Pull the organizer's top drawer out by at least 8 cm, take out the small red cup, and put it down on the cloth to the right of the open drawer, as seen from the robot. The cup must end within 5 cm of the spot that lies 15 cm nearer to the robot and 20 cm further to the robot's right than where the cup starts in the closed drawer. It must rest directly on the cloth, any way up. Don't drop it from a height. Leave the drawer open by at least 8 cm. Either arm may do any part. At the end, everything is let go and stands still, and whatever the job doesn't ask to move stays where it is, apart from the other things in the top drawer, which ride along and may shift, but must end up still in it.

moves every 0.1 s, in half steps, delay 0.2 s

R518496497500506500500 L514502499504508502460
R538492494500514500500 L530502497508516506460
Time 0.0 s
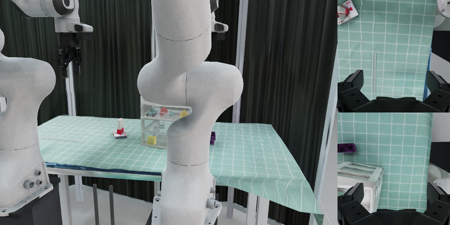C515 R528545517501600500483500402085e505460401 L407546541501600498481498402085e383459427

R565486487500524500500 L546506496514526511460
R585480480500530500500 L558508493515532513465
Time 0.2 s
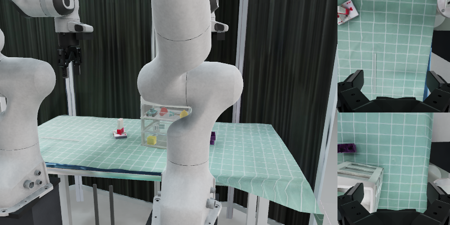C515 R529545517501600500482500402085e505460401 L407546541501600498480499402077e383459427

R587480476498530498500 L553512491515532515481
R590478468496532498500 L549514486517534515489
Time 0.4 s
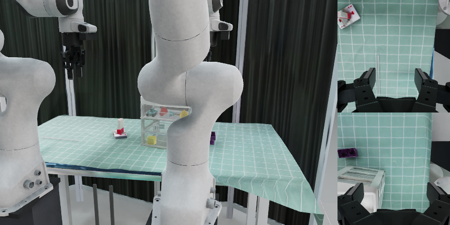C515 R533544517500600501476501403085e504460401 L411546541499600501475501403049e383459427

R588478462494532498500 L547514486517534517500
R580480462494530498500 L543514486517532515500
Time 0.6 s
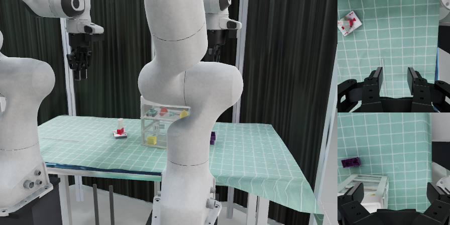C515 R539543515499600502469502405085e503460401 L416546541496600504468503405034e383459427

R582480456494532498500 L545514486515534515500
R582480452494532498500 L545514486515536517500
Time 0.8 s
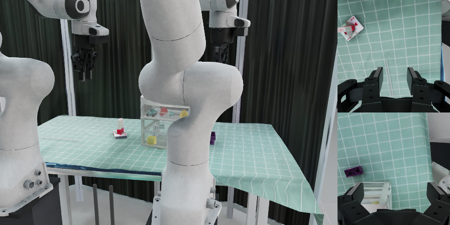C515 R546541513499600502461502408085e502460401 L421547541493599508461505408034e382459426

R578482452494530498500 L541514486515534517500
R579482448494532498500 L545516486515534517500
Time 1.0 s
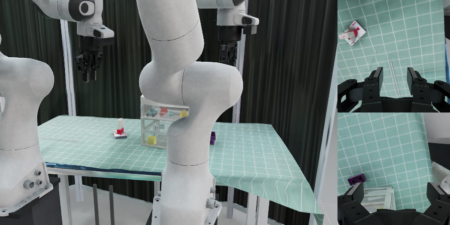C515 R552539511499600502454502411085e501460402 L425547540490599512453507412034e382459426

R579480444494532498500 L549518486513536517500
R573482443494532498500 L545518488513534515500
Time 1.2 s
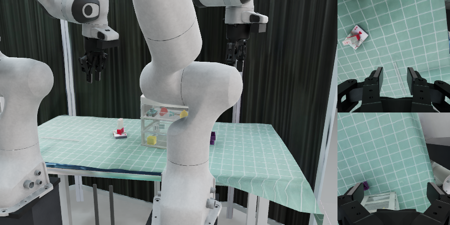C515 R556538508499600502449502414085e500460402 L428548540488598516448507415034e382460426

R571480439494532498500 L549520488511536517500
R571480433492532498500 L553524491509536516500
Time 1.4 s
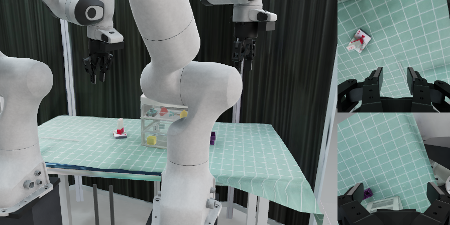C515 R563537504500600502441502419085e499460402 L433548539486597521440508421034e382460426

R565480435492530500500 L551526490509534516500
R566480429494532500500 L557530491507536514500
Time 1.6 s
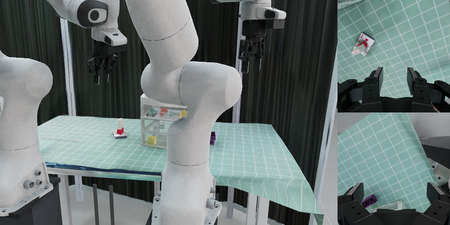C515 R567536502500600502436502423085e498460403 L436548538485596524435509425034e382460425

R564480427494532500500 L561534491505538514500
R560482427494532500500 L558534493505536514500
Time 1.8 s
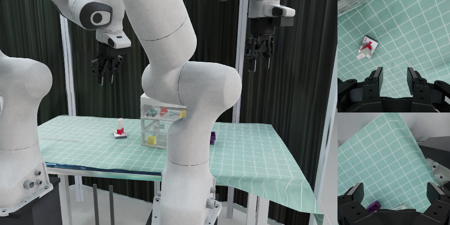C515 R573534496500600502429501429085e496460403 L440549537483594530427508432034e382460426

R558482423494532500500 L561536491503536514500
R556480419494532500500 L563536489503538514500
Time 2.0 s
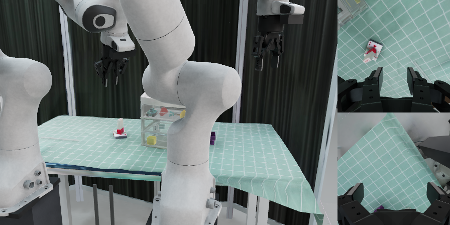C515 R578532491500600502424501435085e495460403 L445550536483593533421508439034e382459427

R550482420492530500500 L561534491503536512500
R544482424492528500500 L573536487503542512500
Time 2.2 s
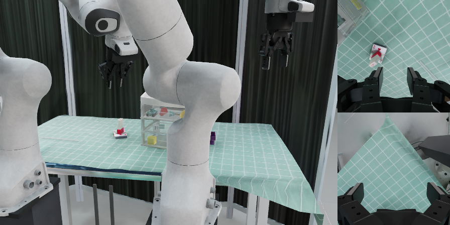C515 R582531488500600502420501440085e495460404 L448552535483592535418507444034e383458428

R537484430494526500500 L583540486503548512500
R524490451494518500500 L565534489502536510500
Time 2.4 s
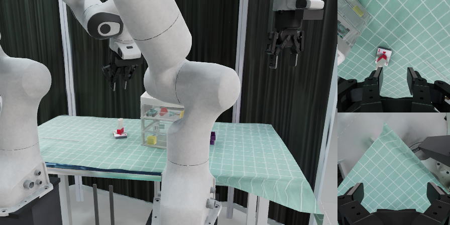C515 R587529481500600502415501448085e493461404 L453554534484591539412505453034e384457430

R512494467494512500500 L569538487502538508500
R503498480494506500500 L575542488502544508500
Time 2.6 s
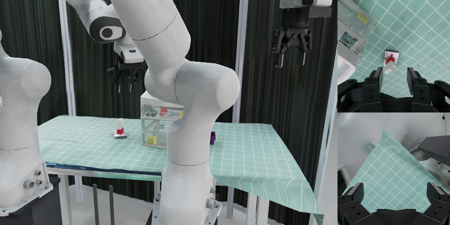C515 R590528476500600502412501453085e492461404 L459556533486589543407503463034e386457432

R499500486492504500500 L561534491500534506500
R499500488492502500500 L567542485500538506500
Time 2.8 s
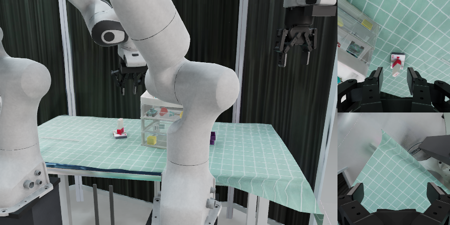C515 R591528475500600502411501455085e492461404 L462557532488589544405503469034e387456433

R499500488492502500500 L575546486502544506500
R498500492 L585554484504550504500
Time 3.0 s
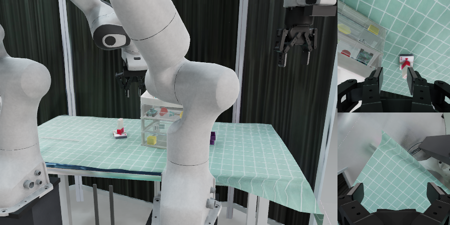C515 R591528475500600502410501456085e492461404 L467560531492588547402502480034e389455436

L589564482504552502500
L581568488504550502500
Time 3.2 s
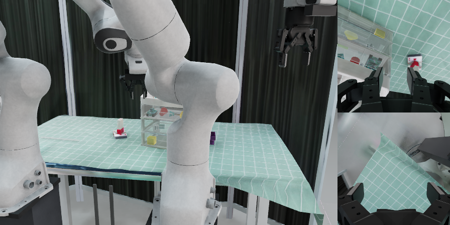C515 R591528473500600500410500456085e492461404 L473562530496587549400501491034e390454438

L568566493504542500500
L556558499502532500500
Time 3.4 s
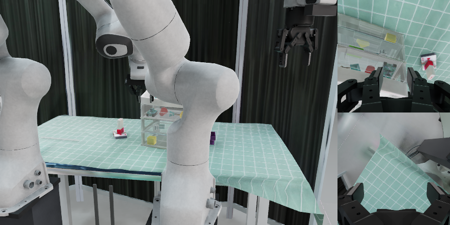C515 R591528473500600499410500456085e492461404 L479565529503586552400500505034e393454442

L548550502500526498500
L542540504500522498500
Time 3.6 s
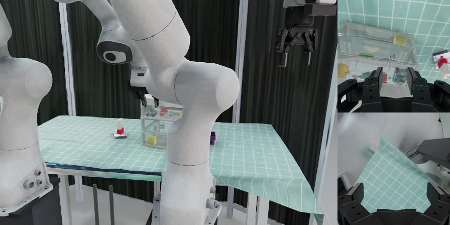C515 R590528473500600499410500456085e492461404 L483568528508585553401500515034e396453444

L538536506500518496500
L532532504498514496500
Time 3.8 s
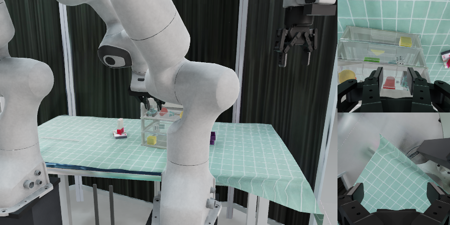C515 R590528473500600499410500456085e492461404 L486572528512583554403499524034e400453448

L528530503498512496500
L526526505498510498500
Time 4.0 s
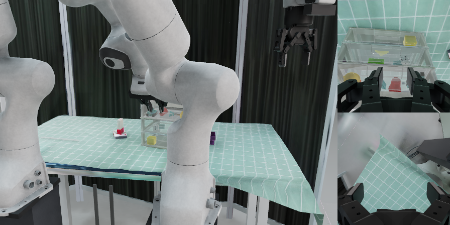C515 R590528473500600499410500456085e492461404 L488574529515583554404499528034e403453451

L524526505498510498500
L522524505496510496500
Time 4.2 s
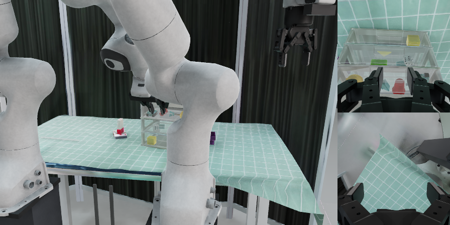C515 R590528473500600499410500456085e492461404 L489576529517582555405499531034e404453454

L520524503496508496500
L516520503494506496500
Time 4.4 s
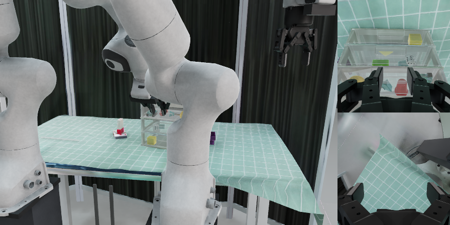C515 R590528473500600499410500456085e492461404 L490576530518581555406498534034e405453456

L514516499494502498500
L512512499494502498500
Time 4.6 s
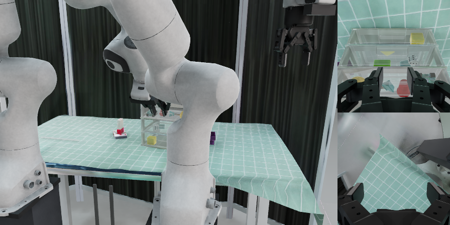C515 R590528473500600499410500456085e492461404 L491577530520581555407498536034e405453458

L510510496
L508510498
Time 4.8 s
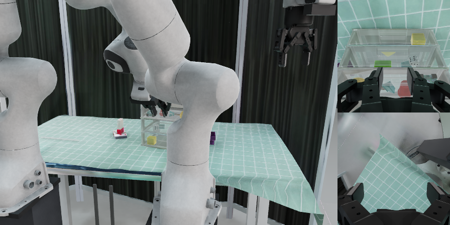C515 R590528473500600499410500456085e492461404 L491578530520581555407499536034e406453460

L508512498
L508510498
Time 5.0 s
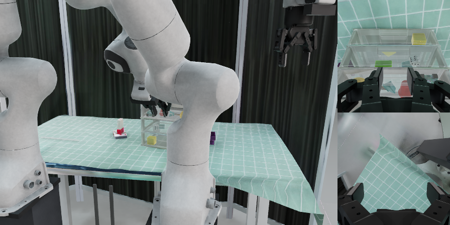C515 R590528473500600499410500456085e492461404 L492578530520581554407499536034e406453460

L506508498
L504506498
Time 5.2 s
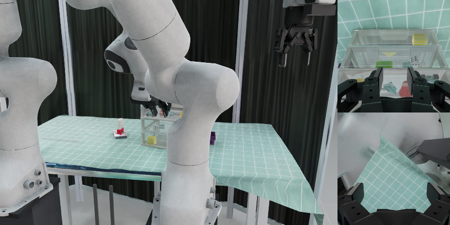C515 R590528473500600499410500456085e492461404 L492578530521582554407499537034e406453461

hold
hold
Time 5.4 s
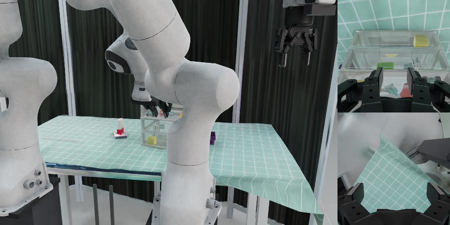C515 R590528473500600499410500456085e492461404 L493579530521582553407500537034e406453462

hold
hold
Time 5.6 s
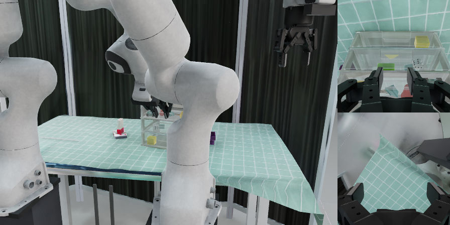C515 R590528473500600499410500456085e492461404 L493580530521583552407500537034e406453463

L498496500
L498496502
L498496502
L498496502
L498496502
L498496502
L498496502
L498496502
L498496502
L496496502
L496498502
L496498502
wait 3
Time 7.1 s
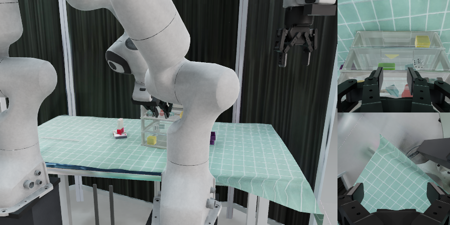C515 R590528473500600499410500456085e492461404 L493579530521582552407501537034e406453463

hold
L496502498
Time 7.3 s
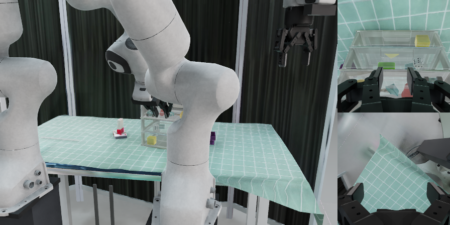C515 R590528473500600499410500456085e492461404 L493579530521582553407500537034e406453463

L500510510
L503516518
L505520522
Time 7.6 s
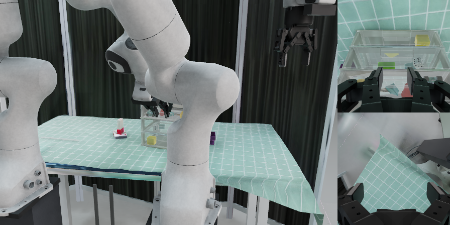C515 R590528473500600499410500456085e492461404 L493579530521582553407500537034e406453463

L513522525498496500500
L521526521
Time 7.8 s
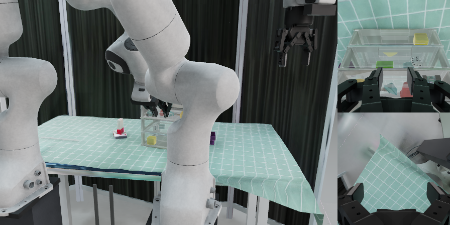C515 R590528473500600499410500456085e492461404 L492579532521581554407499537034e406453463

L525526519494498500500
L527528515492498500500
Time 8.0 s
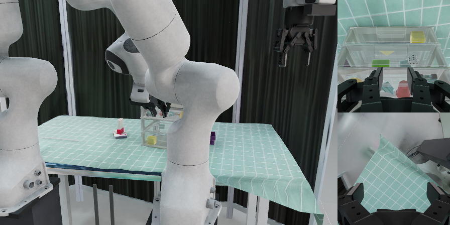C515 R590528473500600499410500456085e492461404 L491579533521581555407499537034e406453464

L525528515492498498500
L525526515492500498500
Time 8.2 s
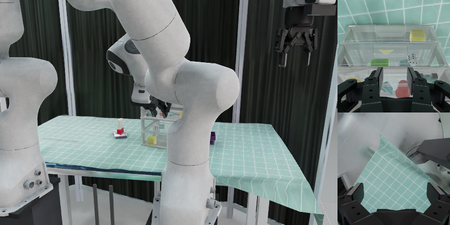C515 R590528473500600499410500456085e492461404 L492580535520580556407498536034e406453467

L523524513492500498500
L521522513492500500500
